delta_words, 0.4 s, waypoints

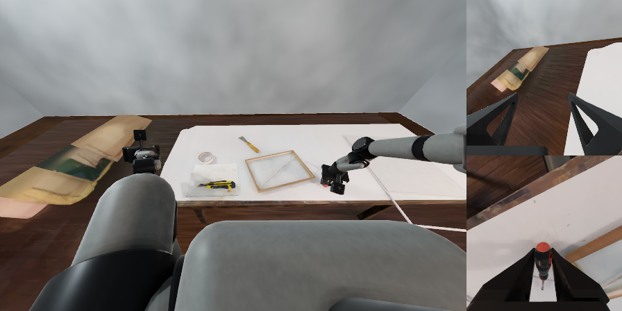R 449 572 351, -1 100 0, -92 -1 39, 28. L -452 436 463, -56 35 75, 82 34 45, 89. Base. Camera 593, -1 72 69, 100 2 0

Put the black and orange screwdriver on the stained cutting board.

R right 5 up 49 away 8 tipaway 1 close 28 L right 0 open 1
